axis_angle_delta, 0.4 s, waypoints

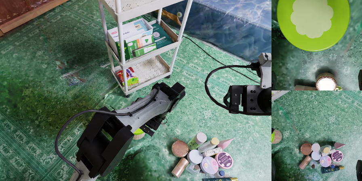R 281 -280 506, 49 -1 -87, -3 -100 -1, 98. L 327 -44 223, 7 16 -98, 85 -52 -2, 98. Camera 56 13 907, 53 1 -85, 2 -100 0

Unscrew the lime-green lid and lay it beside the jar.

left position: -1.0 -0.5 -4.5; rotation: -0.42 0.12 0.90 0.7; gripper: 6.5
